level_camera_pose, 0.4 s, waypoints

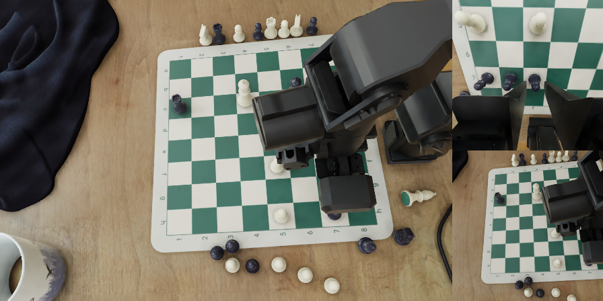R 97 527 180, 0 100 0, -4 0 100, 24. Camera 563, -10 93 35, 99 10 0
R524632295500600500496500600024

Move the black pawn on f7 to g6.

R524632295500600500496500600025
